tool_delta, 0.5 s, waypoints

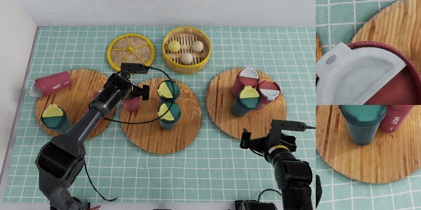R 322 747 217, 11 74 66, 99 -5 -11, 99. L -114 831 407, 4 93 37, 100 -1 -6, 99. Camera 969, -1 92 39, 100 1 0

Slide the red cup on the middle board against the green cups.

R500500500501500499501 L500498505502499500501
